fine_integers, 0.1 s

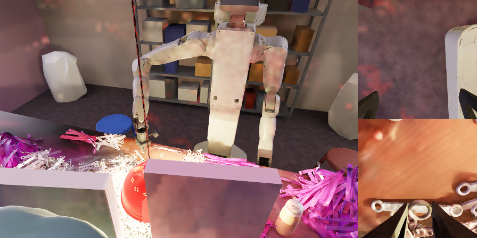R 342 -459 48, 1 1 -100, 63 78 1, 26. L 116 333 -320, 18 8 -98, -12 -99 -10, 89. Base. Camera 1266 33 986, -79 -22 -57, -27 96 0
34218,-45916,4784,10492,29550,130,2630,11629,33311,-31989,-30337,1935,-2647,8934,0,0,0

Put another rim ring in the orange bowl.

35008,-44366,6509,12063,28766,539,1397,11631,33311,-31987,-30338,1930,-2649,8933,-8,-3,1
